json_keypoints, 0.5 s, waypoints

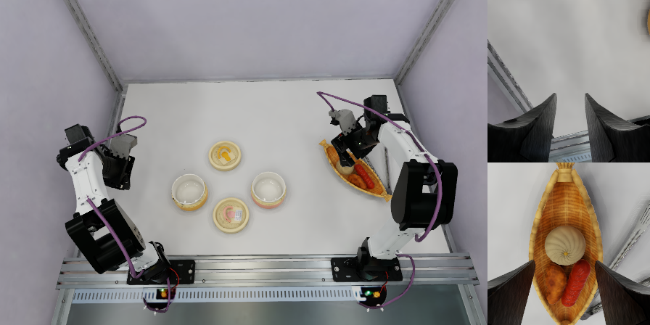R 344 -295 82, 30 27 -92, 64 -77 -1, 68. L 241 421 121, 33 -13 -93, -35 -94 1, 30. Camera -172 36 968, 49 2 -87, -1 -100 -2
{"right": {"points": [307.5, -326.9, 191.8, 315.2, -261.1, 82.3, 371.9, -328.9, 81.3]}, "left": {"points": [200.9, 436.9, 233.2, 232.3, 397.4, 121.5, 249.7, 444.6, 120.9]}}

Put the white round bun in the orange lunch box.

{"right": {"points": [304.7, -327.3, 134.1, 313.1, -262.7, 24.6, 368.1, -328.5, 23.6]}, "left": {"points": [200.9, 436.9, 233.2, 232.3, 397.4, 121.5, 249.6, 444.5, 120.9]}}
